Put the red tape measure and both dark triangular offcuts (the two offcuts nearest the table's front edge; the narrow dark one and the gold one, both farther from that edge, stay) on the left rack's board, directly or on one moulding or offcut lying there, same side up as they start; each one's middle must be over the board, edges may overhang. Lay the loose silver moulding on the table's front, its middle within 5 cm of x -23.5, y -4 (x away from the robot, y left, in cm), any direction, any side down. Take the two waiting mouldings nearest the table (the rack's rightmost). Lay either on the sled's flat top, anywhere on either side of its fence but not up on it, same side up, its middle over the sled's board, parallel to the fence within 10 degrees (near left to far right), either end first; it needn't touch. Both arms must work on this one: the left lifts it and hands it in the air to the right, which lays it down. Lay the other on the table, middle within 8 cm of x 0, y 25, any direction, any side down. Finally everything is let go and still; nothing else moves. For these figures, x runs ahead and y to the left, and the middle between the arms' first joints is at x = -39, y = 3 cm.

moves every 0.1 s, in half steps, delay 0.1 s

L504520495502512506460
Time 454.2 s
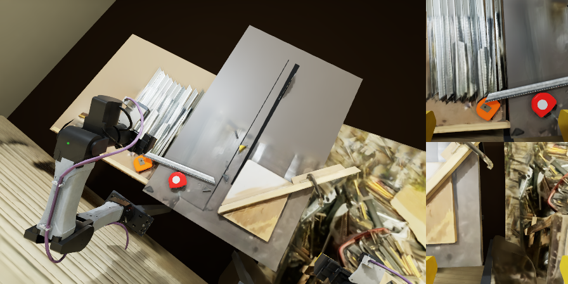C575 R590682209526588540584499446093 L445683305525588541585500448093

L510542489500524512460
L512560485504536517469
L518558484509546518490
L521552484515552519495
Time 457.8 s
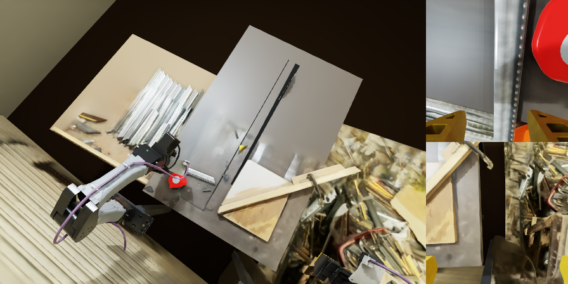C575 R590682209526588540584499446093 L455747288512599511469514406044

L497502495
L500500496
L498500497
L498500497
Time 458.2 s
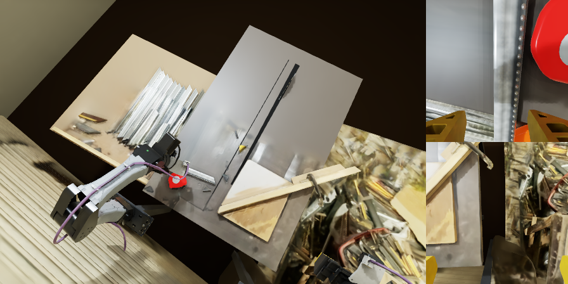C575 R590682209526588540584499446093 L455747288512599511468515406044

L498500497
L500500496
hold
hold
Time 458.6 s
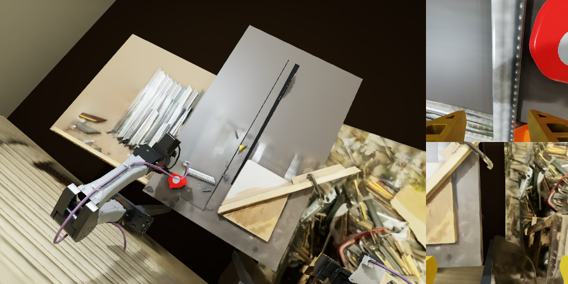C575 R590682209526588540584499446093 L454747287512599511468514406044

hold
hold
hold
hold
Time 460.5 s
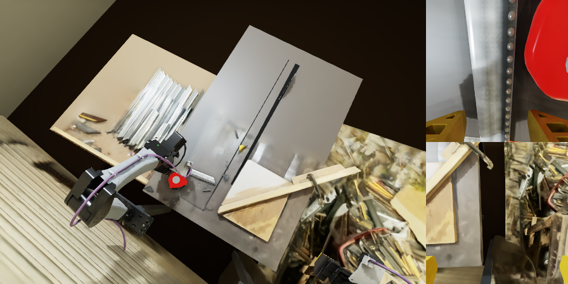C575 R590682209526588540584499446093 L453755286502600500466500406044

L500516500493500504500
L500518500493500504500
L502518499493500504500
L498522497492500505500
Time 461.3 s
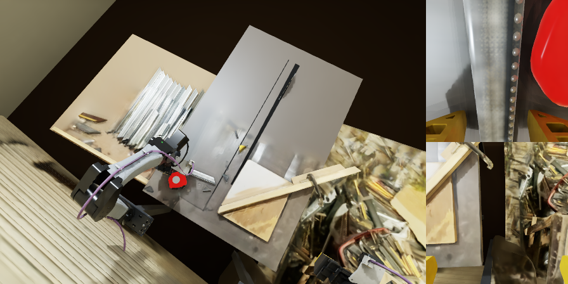C575 R590682209526588540584499446093 L454756286499600495466495406044

L500502500500500500460
L500502500500500500460
L500502500500500500477
L500502500500500500478
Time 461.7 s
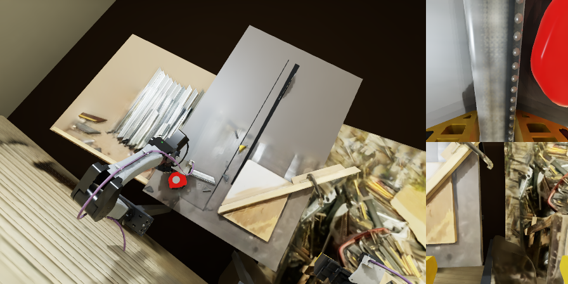C575 R590682209526588540584499446093 L454756286499600496466496406022

L500502500500500500478
L500502500500500500478
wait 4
L497478509509496492490
L493454519517492486490
L494426523521492484490
L494406523522492483490
L498412501512494490490
L509418480504496495490
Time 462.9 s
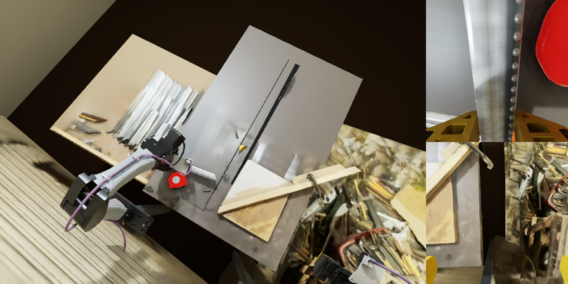C575 R590682209526588540584499446093 L455748289507600505468507406022

L527440457
L538458437497500499490
L543472427
L543476430497496499490
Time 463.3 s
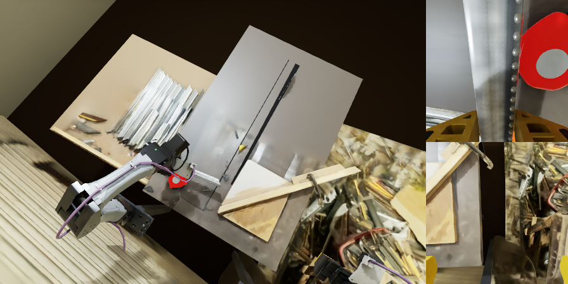C575 R590682209526588540584499446093 L460742282508600504464507407022

L543476434499494498490
L545476437501492497490
L548476438500492496490
L549478440500492496490
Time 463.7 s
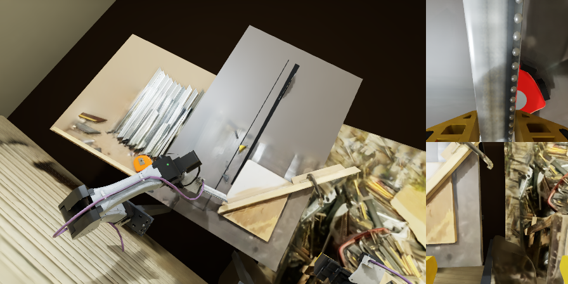C575 R590682209526588540584499446093 L468741270507600502460505409022

L550480441498492497490
L549486440497492499490
L550490437497492499490
L550490437497494499490
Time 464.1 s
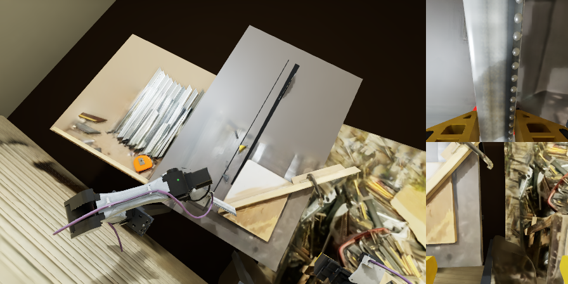C575 R590682209526588540584499446093 L478740258508600501457505410022

L550488437497494499490
L554488439497494499490
L553488438496494500490
L552490436496494500490
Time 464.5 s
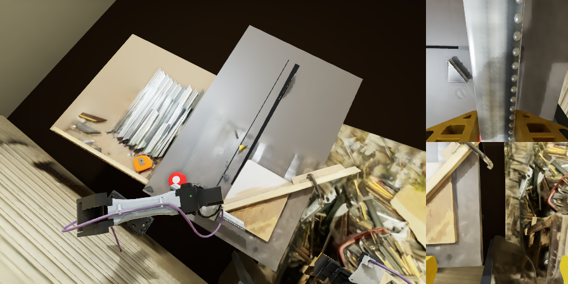C575 R590682209526588540584499446093 L486740248508600500454504411022

L552490436494494499490
L550490434494494499490
L550490434494494499490
L552490433496496500490
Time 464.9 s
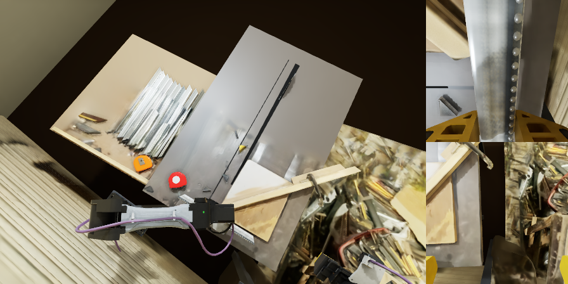C575 R590682209526588540584499446093 L495740237509600499452503412022

L550494434494496502490
L550500434494498502490
L533524452494496502490
L521542470497494502490
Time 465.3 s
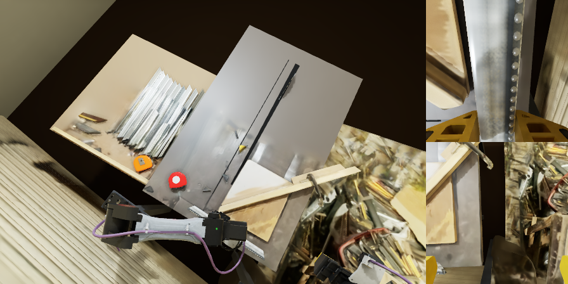C575 R590682209526588540584499446093 L503741226509600497449501414022

L510540486498492501490
L511542495499492503490
L506540498499494506490
L502542499500494507490
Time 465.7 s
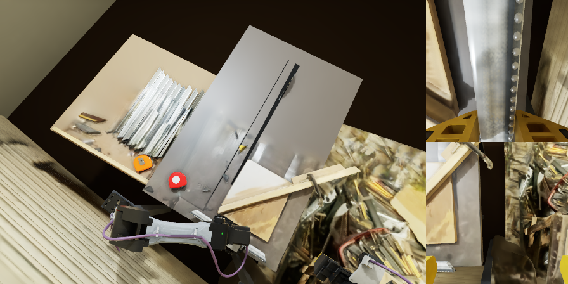C575 R590682209526588540584499446093 L505747223506600496450500413022

L502536499500494507490
L503524498499496503490
L504518500499496503490
L506518498
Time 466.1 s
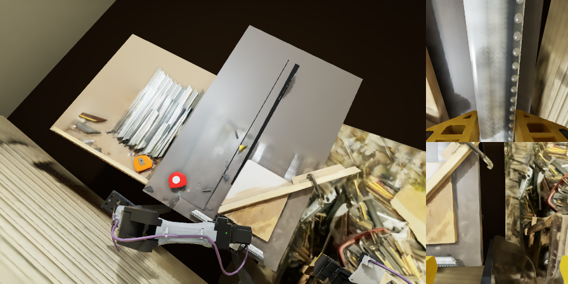C575 R590682209526588540584499446093 L504752223501600497451498413022

L504520500499496503490
L506520498500496504490
L504520500500496504490
L506512498
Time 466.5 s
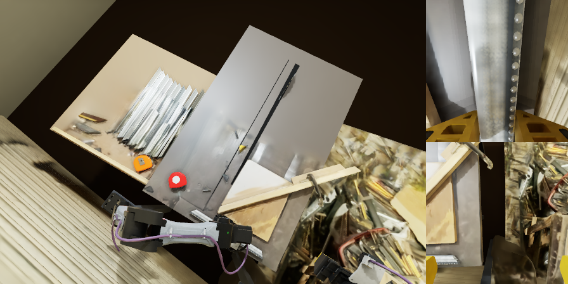C575 R590682209526588540584499446093 L504755223499600497451497413022

L511502498
L509500499
L509500499
L509500499
L509500499500496500514
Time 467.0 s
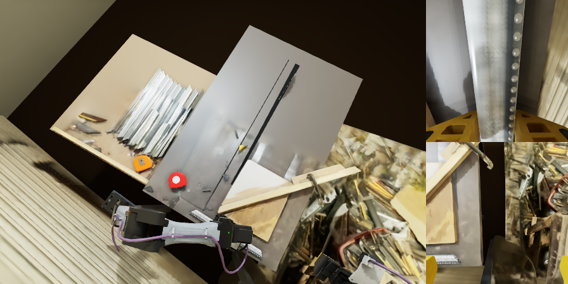C575 R590682209526588540584499446093 L504756223498600497451496413022

L506500498500496500514
L503500501500498500513
hold
hold
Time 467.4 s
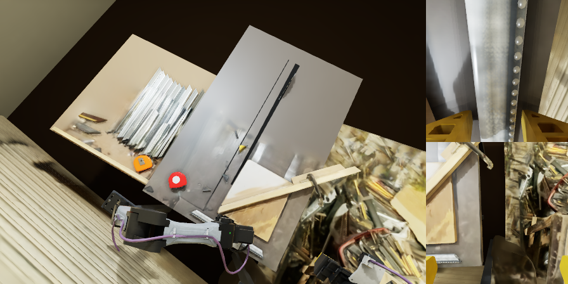C575 R590682209526588540584499446093 L505756223498600497452497412035

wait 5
L500474500498500494500
L500450500497500485500
L502426506498500478509
L503404512496500472509
L504418533499514477505
L502446551502530484500
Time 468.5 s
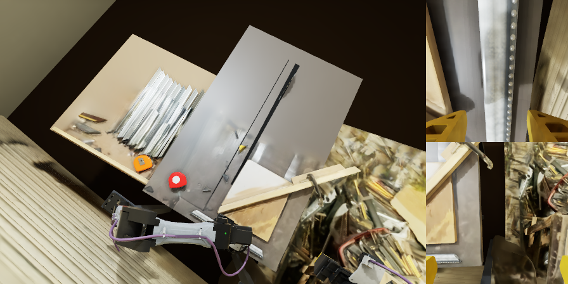C575 R590682209526588540584499446093 L506748223507600496452500412043

L500478574507544496500
L500490588509552499500
L502492592510558501500
L508492590510562501500
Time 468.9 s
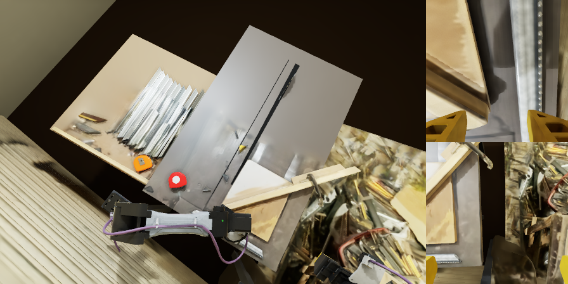C575 R590682209526588540584499446093 L507745233510599496439503421043

L511496588511564502500
L507504588512566504500
L501508587512566507500
L501506587512566507500
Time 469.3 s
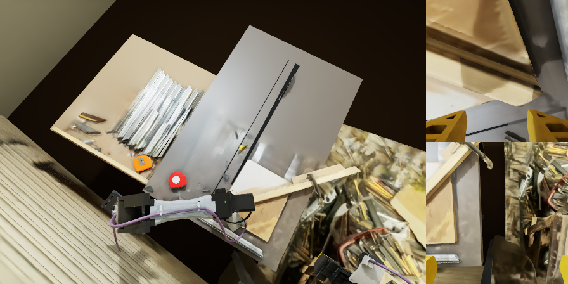C575 R590682209526588540584499446093 L510744247510599497420506440043

L502504584510558505500
L500506581510550505500
L497510576509532506500
L496514567507516507500
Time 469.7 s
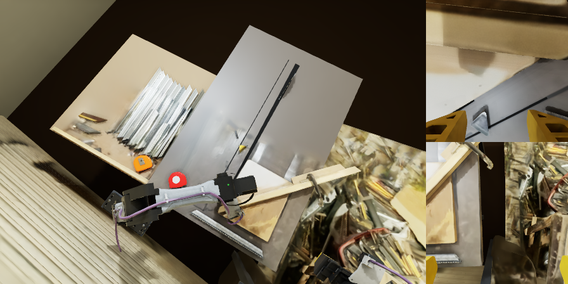C575 R590682209526588540584499446093 L512745261509600498408508462043

L495514558504504507500
L491510546504502507500
L490510540504500507500
L489510535503500505500
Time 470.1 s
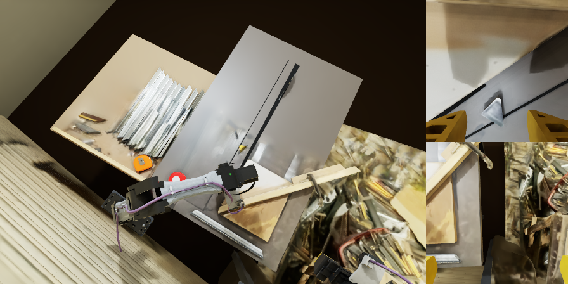C575 R590682209526588540584499446093 L513747267509600498408508462043

L490512533502498506500
L489512531502498506500
L492512529502498506500
L491510527502498506500
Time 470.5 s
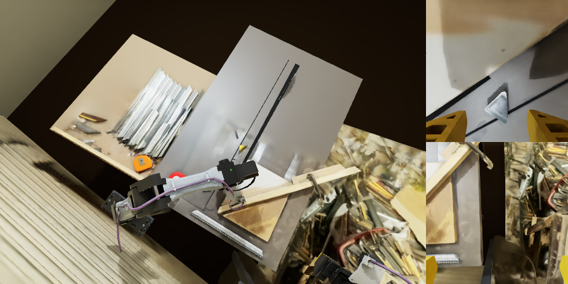C575 R590682209526588540584499446093 L513749270508600498408507461043

L491510527502498506500
L489508524502500506500
L486504519502500506500
L485502514502502506500
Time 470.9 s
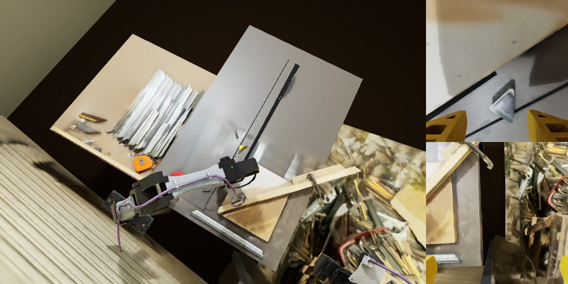C575 R590682209526588540584499446093 L514750272508600498409507459043

L486502511503502505500
L487502513503502505500
L487502513503502505500
L486502511
L489500509
L493502504
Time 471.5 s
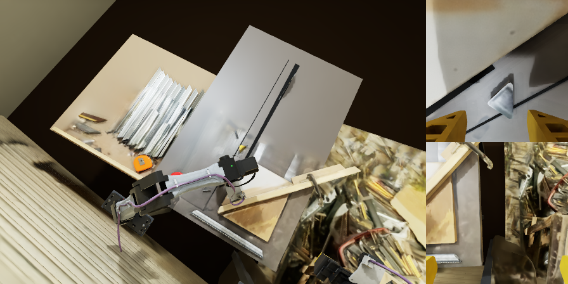C575 R590682209526588540584499446093 L513750274507600499409506459043

L496500500
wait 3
L500512500498498504500
L500520500496496505500
L501526502496494505500
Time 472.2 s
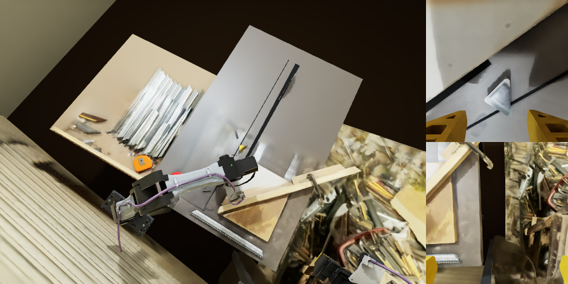C575 R590682209526588540584499446093 L512751274504600499408504460043

L501520502498494504500
L503514501497496502500
L504510502
L506514501497496502500
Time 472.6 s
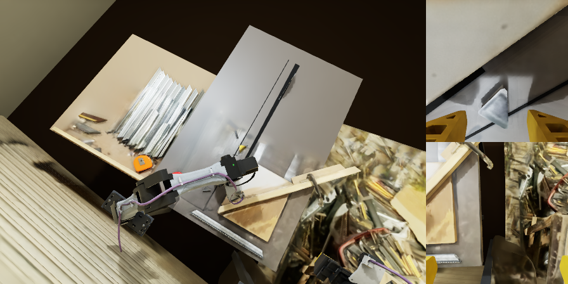C575 R590682209526588540584499446093 L511754274502600498408501460043

L506518501
L504516500
L502508499
L504504500
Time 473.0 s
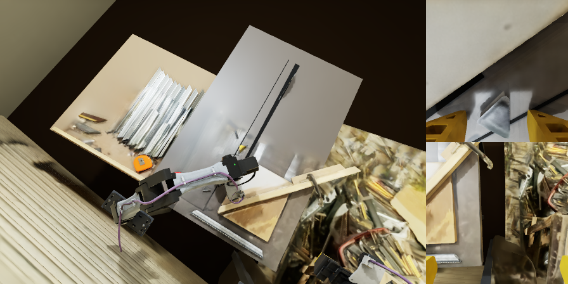C575 R590682209526588540584499446093 L511756274500600498409499460043

L504502500497496499495
L504504500497496499495
L504502500499496498495
L502502499498496501495
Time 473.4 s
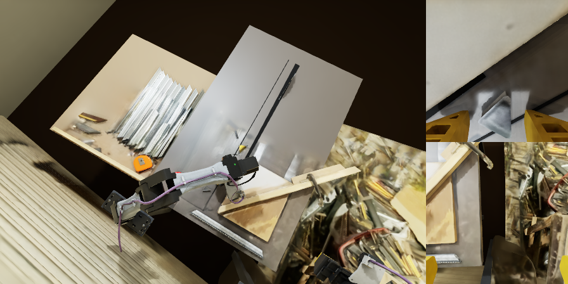C575 R590682209526588540584499446093 L511756274500600498409499459039

L502502499498496501495
L502502499498496501495
L499502498498498501495
L498502497498498501495
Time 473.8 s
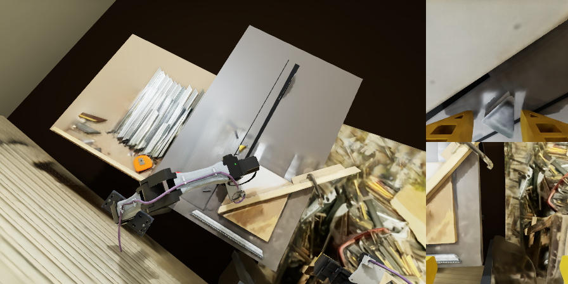C575 R590682209526588540584499446093 L512756275500600498409499458032

L498502497498500501495
L498502497498500501495
L498502497498500501495
L498502497498500501495
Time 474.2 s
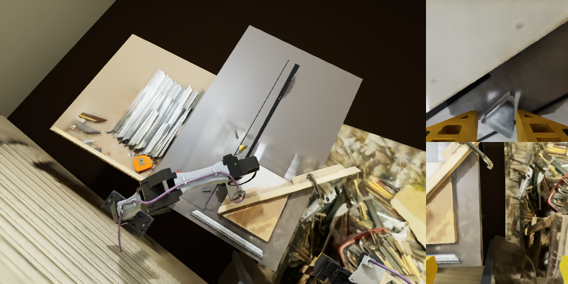C575 R590682209526588540584499446093 L512756275500600498409499458025

L498502497498500501495
L498502497498502501495
L498502497498502501495
L498502497498502501495
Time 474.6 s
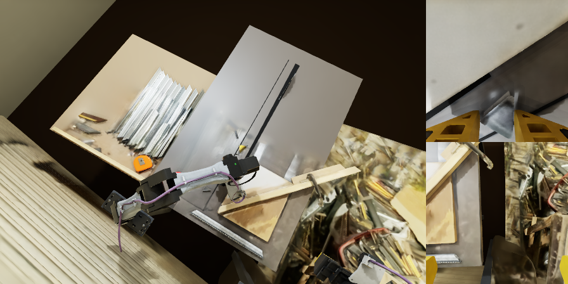C575 R590682209526588540584499446093 L512756275500600498409499458023

L498502497500502500508
hold
hold
hold
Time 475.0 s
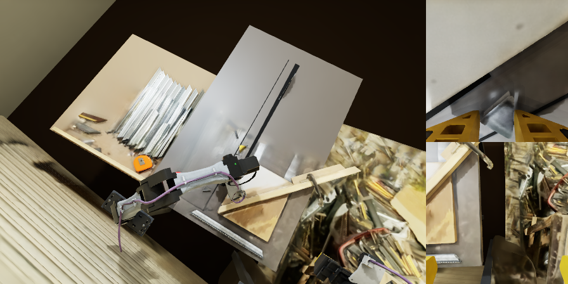C575 R590682209526588540584499446093 L512756275500600498409499457023

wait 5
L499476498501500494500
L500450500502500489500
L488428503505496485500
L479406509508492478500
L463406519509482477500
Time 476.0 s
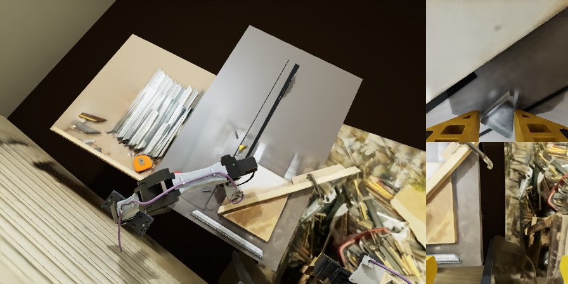C575 R590682209526588540584499446093 L509755273499600496410498457023

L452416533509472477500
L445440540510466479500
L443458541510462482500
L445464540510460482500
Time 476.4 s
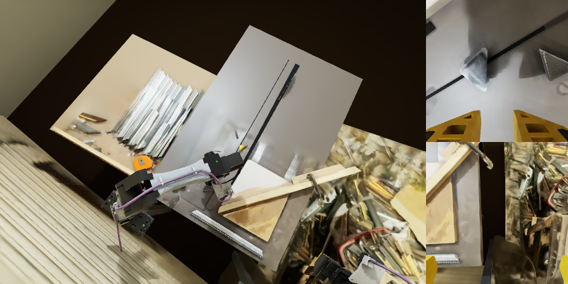C575 R590682209526588540584499446093 L494749275501600497416499446021

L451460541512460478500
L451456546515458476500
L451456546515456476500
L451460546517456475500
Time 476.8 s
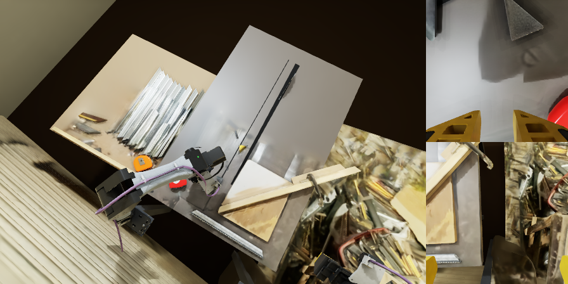C575 R590682209526588540584499446093 L482748277502600497426500433021

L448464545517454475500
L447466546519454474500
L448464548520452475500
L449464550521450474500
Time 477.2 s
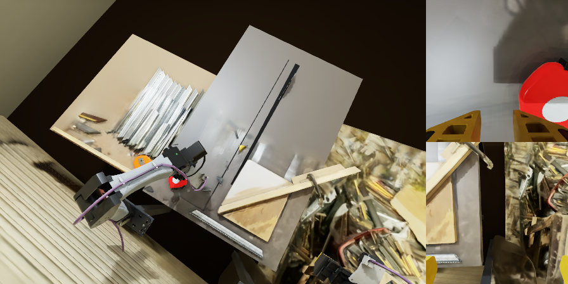C575 R590682209526588540584499446093 L467748280507600501445505417021

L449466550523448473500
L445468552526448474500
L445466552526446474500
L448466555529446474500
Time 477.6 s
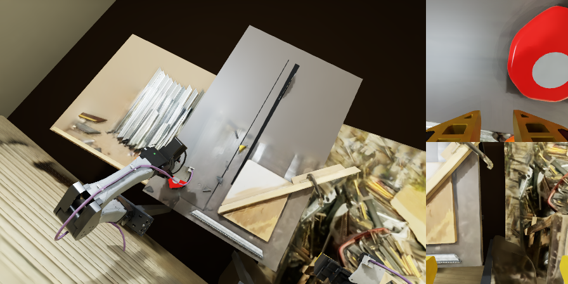C575 R590682209526588540584499446093 L455747283511599508468511406021

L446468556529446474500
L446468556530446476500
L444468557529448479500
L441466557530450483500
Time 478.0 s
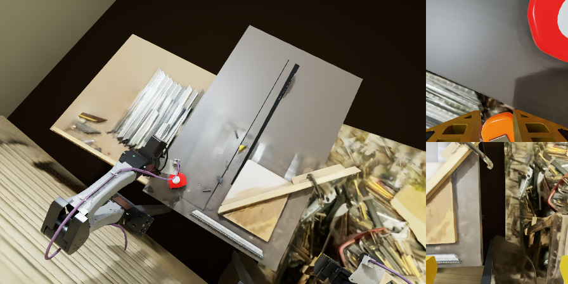C575 R590682209526588540584499446093 L445747286513598516492517402021

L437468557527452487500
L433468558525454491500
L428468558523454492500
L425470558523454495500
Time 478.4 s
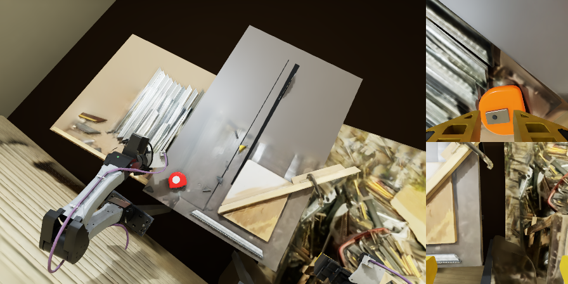C575 R590682209526588540584499446093 L433747290511597522517520404021

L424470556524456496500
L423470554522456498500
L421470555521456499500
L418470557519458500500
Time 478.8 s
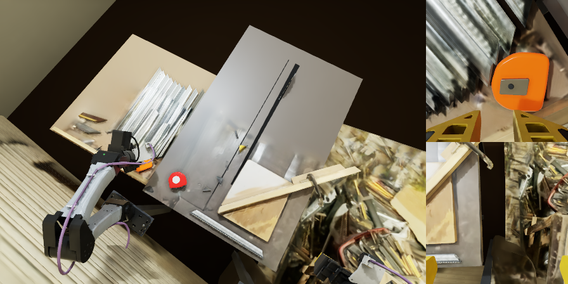C575 R590682209526588540584499446093 L420747293506597525539521410021

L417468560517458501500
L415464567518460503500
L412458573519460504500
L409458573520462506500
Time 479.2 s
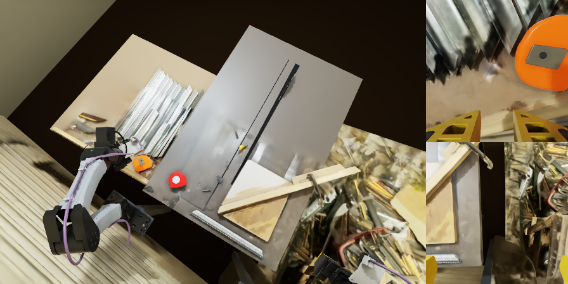C575 R590682209526588540584499446093 L408749295501598522558517421021

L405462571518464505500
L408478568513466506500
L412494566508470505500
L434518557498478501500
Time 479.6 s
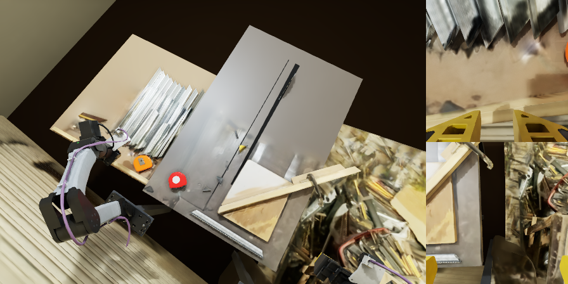C575 R590682209526588540584499446093 L396750299498598518572514432021

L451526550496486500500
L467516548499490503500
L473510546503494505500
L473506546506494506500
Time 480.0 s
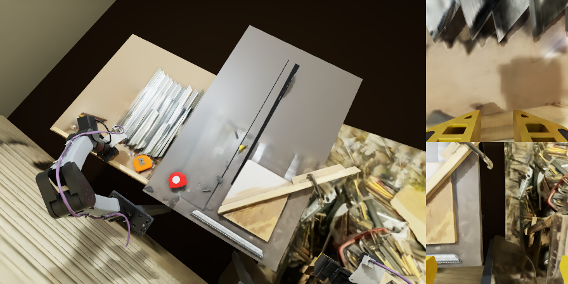C575 R590682209526588540584499446093 L392758300501600505576503435021

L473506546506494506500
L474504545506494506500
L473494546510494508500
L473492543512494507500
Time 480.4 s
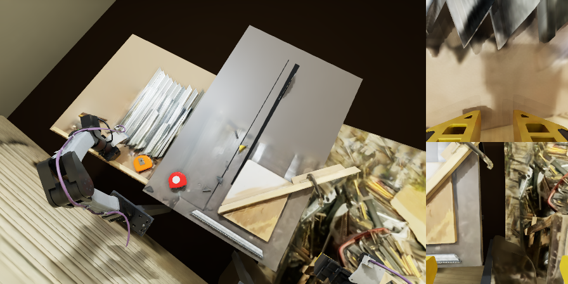C575 R590682209526588540584499446093 L392763300504600499576497435021

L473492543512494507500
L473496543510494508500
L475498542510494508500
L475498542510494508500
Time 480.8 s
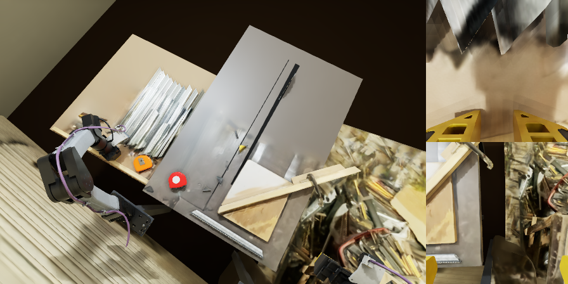C575 R590682209526588540584499446093 L392765300505600497576494435021

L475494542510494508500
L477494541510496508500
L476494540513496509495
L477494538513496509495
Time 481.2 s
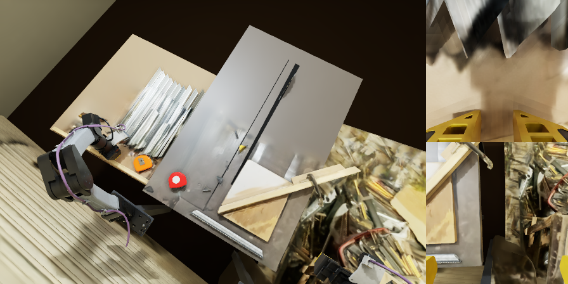C575 R590682209526588540584499446093 L392765300505600495576493436020

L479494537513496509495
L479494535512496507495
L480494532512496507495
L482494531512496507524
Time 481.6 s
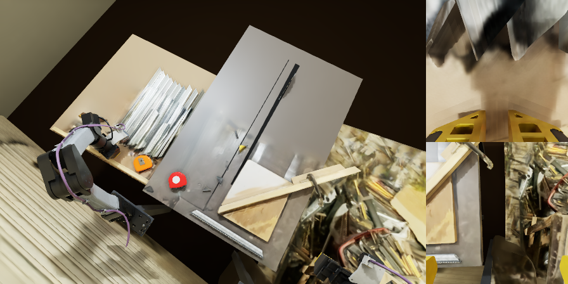C575 R590682209526588540584499446093 L391765302504600497577494436011

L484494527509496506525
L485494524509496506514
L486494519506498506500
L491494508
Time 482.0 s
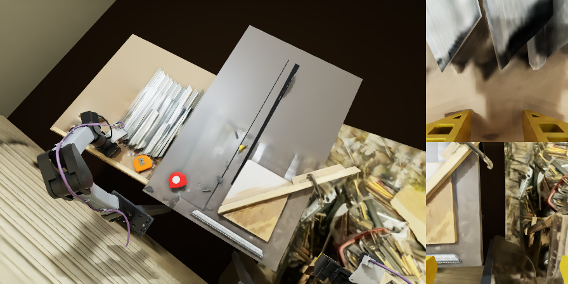C575 R590682209526588540584499446093 L390765305503600500577498437035

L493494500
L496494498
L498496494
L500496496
